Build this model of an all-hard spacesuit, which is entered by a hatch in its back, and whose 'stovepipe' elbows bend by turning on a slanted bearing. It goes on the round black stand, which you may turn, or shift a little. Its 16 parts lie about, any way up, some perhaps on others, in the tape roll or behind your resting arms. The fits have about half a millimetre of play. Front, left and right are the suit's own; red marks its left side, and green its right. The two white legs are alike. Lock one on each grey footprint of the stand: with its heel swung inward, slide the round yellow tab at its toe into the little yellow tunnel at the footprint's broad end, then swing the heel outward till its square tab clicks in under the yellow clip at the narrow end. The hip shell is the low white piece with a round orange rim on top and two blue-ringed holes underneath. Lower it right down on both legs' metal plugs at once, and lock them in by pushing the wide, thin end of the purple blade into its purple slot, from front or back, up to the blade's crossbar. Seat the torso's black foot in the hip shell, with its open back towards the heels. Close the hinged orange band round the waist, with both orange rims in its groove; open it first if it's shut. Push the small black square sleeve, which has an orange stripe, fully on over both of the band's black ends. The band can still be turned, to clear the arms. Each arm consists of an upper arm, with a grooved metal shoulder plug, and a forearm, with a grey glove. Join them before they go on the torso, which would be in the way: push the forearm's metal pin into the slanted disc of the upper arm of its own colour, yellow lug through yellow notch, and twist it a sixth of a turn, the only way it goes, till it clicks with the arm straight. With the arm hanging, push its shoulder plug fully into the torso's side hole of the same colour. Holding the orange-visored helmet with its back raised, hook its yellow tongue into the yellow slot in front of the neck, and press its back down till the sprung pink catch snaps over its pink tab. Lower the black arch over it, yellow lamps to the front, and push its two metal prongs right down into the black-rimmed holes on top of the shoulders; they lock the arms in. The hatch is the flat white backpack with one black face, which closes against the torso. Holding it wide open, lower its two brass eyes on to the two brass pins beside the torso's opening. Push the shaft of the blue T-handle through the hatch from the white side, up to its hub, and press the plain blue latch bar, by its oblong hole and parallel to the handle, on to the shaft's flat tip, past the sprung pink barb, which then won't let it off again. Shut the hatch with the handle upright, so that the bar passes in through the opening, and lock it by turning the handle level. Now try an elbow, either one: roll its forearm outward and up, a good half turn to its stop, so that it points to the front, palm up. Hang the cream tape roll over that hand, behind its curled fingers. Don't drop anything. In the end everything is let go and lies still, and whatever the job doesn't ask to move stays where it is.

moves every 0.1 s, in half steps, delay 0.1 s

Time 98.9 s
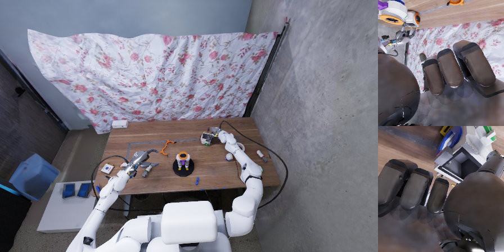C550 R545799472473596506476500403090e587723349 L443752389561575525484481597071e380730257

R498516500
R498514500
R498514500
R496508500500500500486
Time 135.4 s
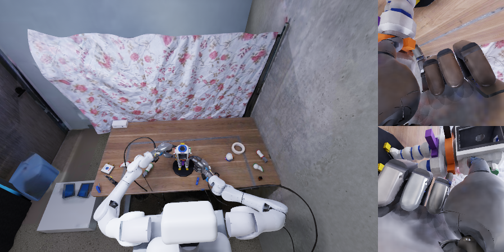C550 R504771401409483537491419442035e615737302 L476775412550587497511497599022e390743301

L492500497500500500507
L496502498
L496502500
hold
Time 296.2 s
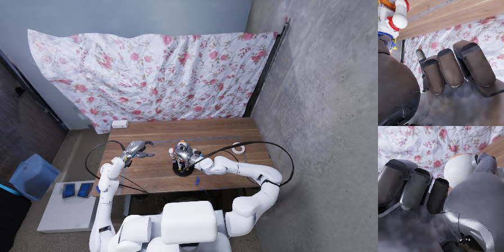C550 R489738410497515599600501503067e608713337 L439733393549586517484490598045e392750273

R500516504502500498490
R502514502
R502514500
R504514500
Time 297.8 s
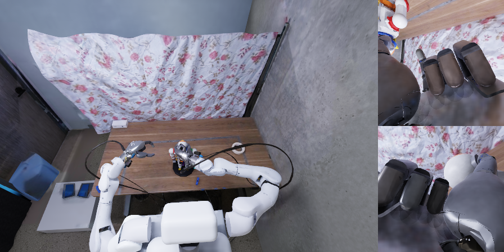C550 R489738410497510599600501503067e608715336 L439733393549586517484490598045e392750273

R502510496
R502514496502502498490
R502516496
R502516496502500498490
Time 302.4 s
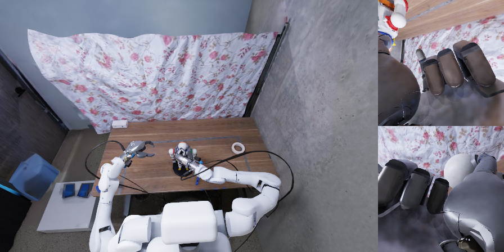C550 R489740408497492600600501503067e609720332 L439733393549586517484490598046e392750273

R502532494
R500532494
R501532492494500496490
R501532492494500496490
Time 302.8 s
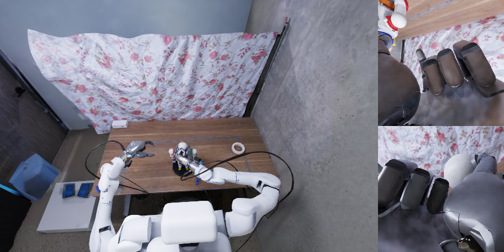C550 R489740408498491600600501502067e609721332 L439733393549586517484490598046e392750273

R503532492494500496490
R503532492494500496490
R503532492492498497490
R501532492492498497490
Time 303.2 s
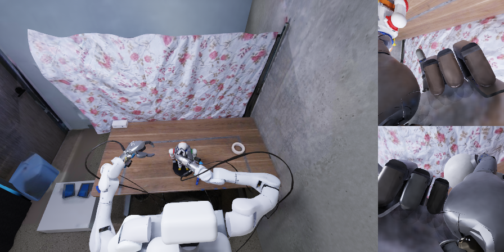C550 R489740408498491600600501502067e609721332 L439733393549586517484490598046e392750273

R501532492492500495490
R501532492494500496490
R501532492492500495490
R501532492492498495490
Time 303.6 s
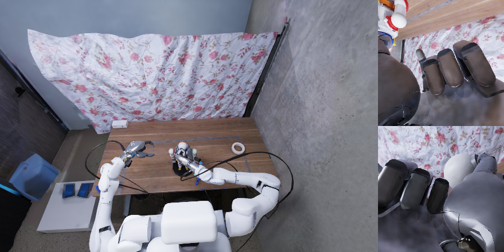C550 R489740408498491600600501502067e609721332 L439733393549586517484490598046e392750273

R501532492492498495490
R503532492492498495490
R503532492492500495490
R503532492492500495490
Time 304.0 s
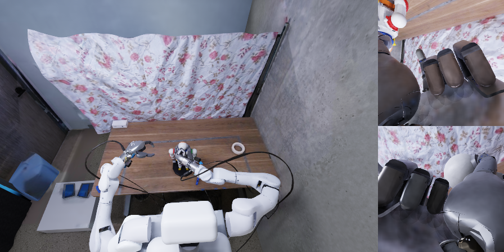C550 R489740408498491600600501502067e609721332 L439733393549586517484490598046e392750273

R501532490492498495490
R501532490492498495490
R501532492492500497490
R500518494496500498514
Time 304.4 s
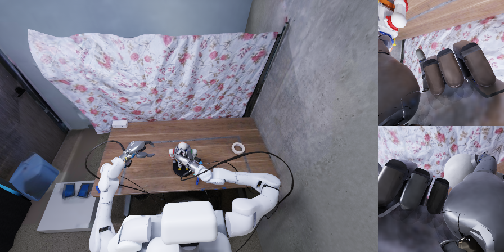C550 R489740408498491600600501502067e609721332 L439733393549586517484490598046e392750273

R500506498498500500506
R502504498498500500519
R504492502502500500516
R502488504502500500507
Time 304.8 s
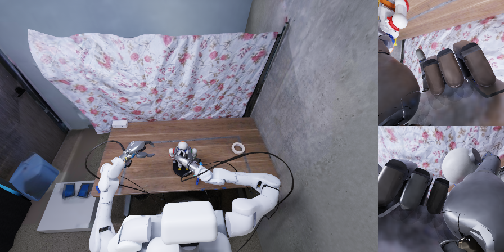C550 R490742407498493600600500502083e609721332 L439733393549586517484490598046e392750273

R500486504
R498486504
R498486502
R500486502
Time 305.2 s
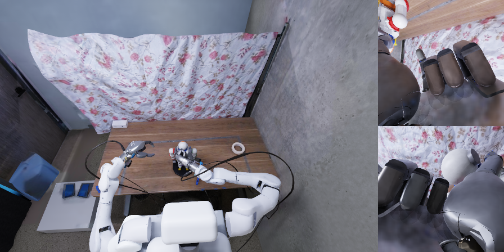C550 R490742408498493600600500502083e609721332 L439733393549586517484490598046e392750273

R498486502
R500490502
R500494502
hold
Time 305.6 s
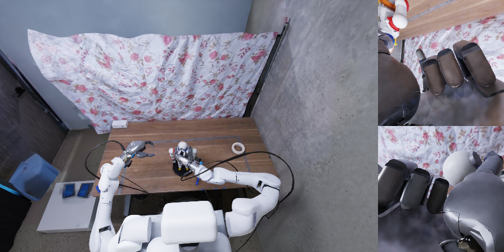C550 R490741408498492600600500502083e609721332 L439733393549586517484490598046e392750273

hold
hold
hold
L520494501500508498500
L540488503500518496500
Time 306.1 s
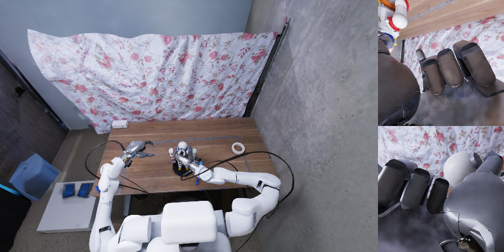C550 R490740408498492600600500502083e609721332 L441732393550585516486490598046e392750275

L556482504502524496500
L564480506502526496500
L542488505502516498500
L538488505502514498500
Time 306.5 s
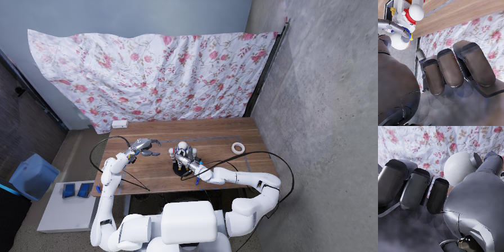C550 R490740408498492600600500502083e609721332 L451729393554584509500489599046e391749282

L544486503502518498500
L546486505502518498500
L530490504500512498500
L524492502500510498500
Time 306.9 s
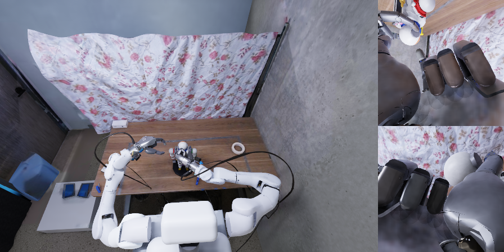C550 R490740408498492600600500502083e609721332 L459727394557582504511488599046e391748288

L524492504502510500500
L522494503500510500500
L518494501500508498500
L514496501500506500500
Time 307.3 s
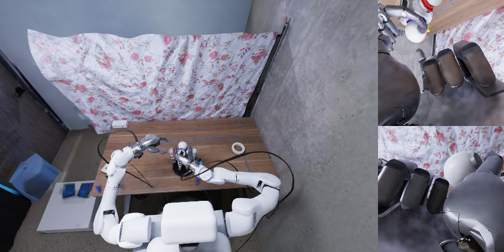C550 R490740408498492600600500502083e609721332 L464725394557582500517487598046e391747292

L514496501500506500500
L516494501502506498500
L516496503502506498500
L510496503
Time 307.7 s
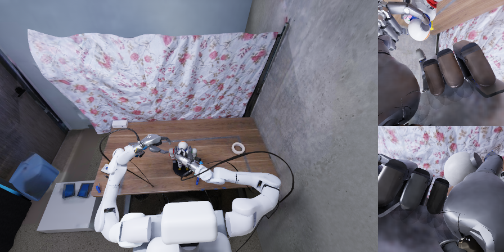C550 R490740408498492600600500502083e609721332 L466725394558581499521486597046e391747294

L504498502
hold
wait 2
R500500502488500499500
R500498506476502498500
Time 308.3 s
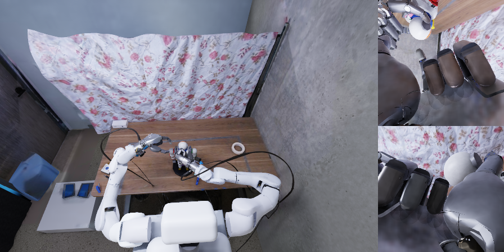C550 R490742408498498600600500502083e609719333 L467724394558581499521486597046e392747295

R499480514476502498500
R499474518478502501500
R501476520478502499500
R501482518476502498500
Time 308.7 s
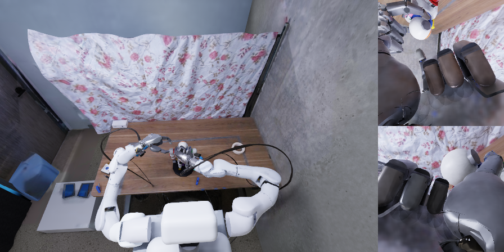C550 R490742409499519598600499501083e608714337 L467724394558581499521486597046e392747295

R499480516488500499500
R501484512
R500502500500500500486
R498510496500500500486
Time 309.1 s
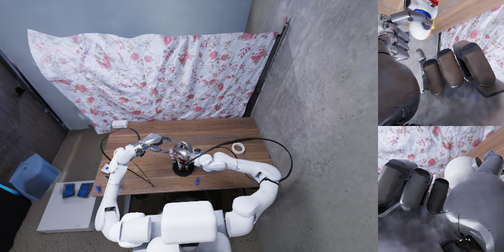C550 R490739411499523597600499501077e606711340 L467724394558581499521486597046e392747295

R498510496500500500485
R498508494498500500491
R498506494498500500460
R498506496498500500460
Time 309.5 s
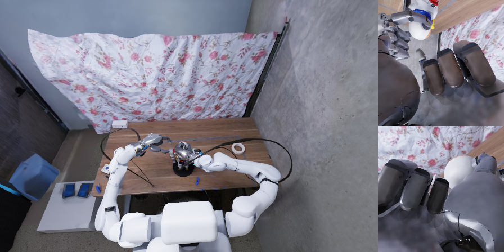C550 R490739411499523597600500501067e606711340 L467724394558581499521486597046e392747295

R498506496498500498460
R498506496
R498506496
R500506498
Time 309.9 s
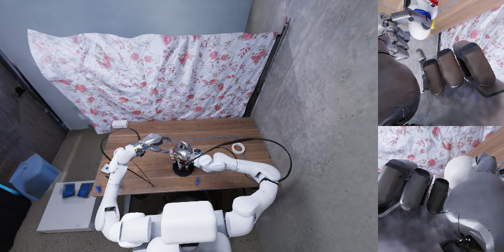C550 R489739411500523597600499500067e606711340 L467724394558581499521486597046e392747295

R500506498
R500504498
R500504498
R500506498
R500504498
R500504498
R500504498
R500500498494498502490
R502494500490496501490
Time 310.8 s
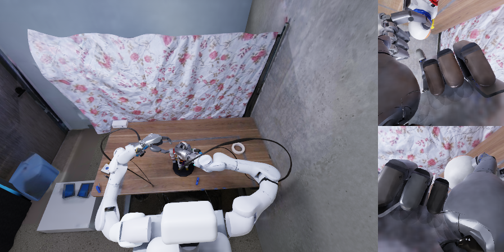C550 R489739410499525597600500501067e606710340 L467724394558581499521486597046e392747295

R504490502482498501490
R504488506476500500490
R502484506474500498490
R502484506472500498490
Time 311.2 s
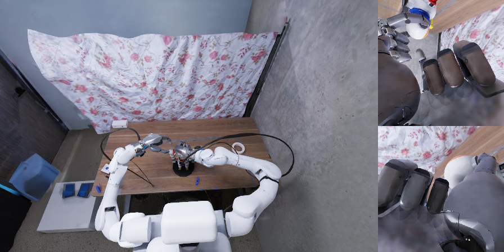C550 R489739409497542591600501503067e605706343 L467724394558581499521486597046e392747295

R500484506474500500490
R498486504478502501490
R498492504488500499490
R498498504496500500490
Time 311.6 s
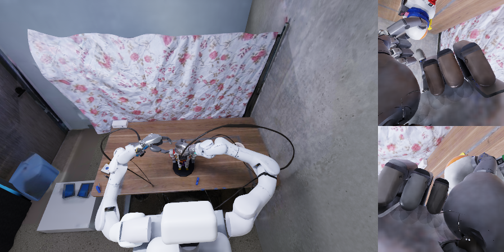C550 R489739409498557582600500502067e603702346 L467724394558581499521486597046e392747295

R498502504
R498502504
R500502504
hold
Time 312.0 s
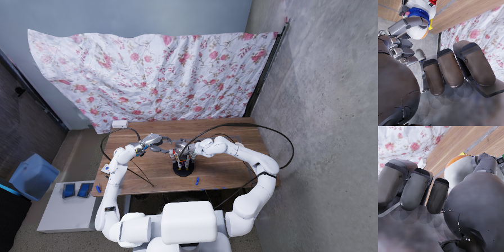C550 R489739409498557582600501502067e602701347 L467724394558581499521486597046e392747295

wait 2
R500496504
R500490504
R500484504
R500478504
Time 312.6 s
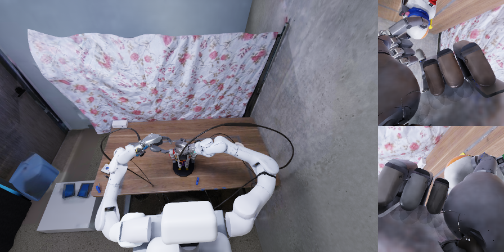C550 R489739409498558581600500502067e602701347 L467724394558581499521486597046e392747295

R500474504498500500490
R498472504
R497478508488502501490
R501486508476504502490
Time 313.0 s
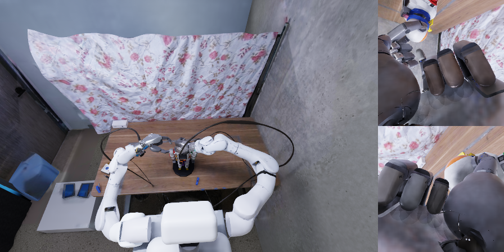C550 R489737408498563577600501503067e600698349 L467724394558581499521486597046e392747295

R503488516472506502490
R503488516472506502490
R503488518474506502490
R503488518474506502490
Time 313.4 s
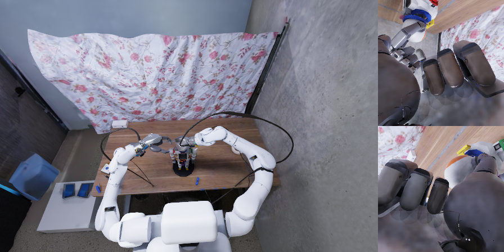C550 R489737408498581559600503499067e595694353 L467724394558581499521486597046e392747295

R503492510482504501490
R504492506490502499490
R502496496
R500496496
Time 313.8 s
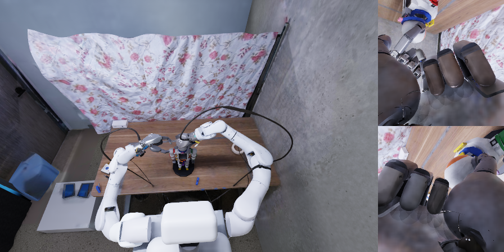C550 R489737408499586552600503498067e593692354 L467724394558581499521486597046e392747295

R500496496
R500500500
R502504502
R502502504
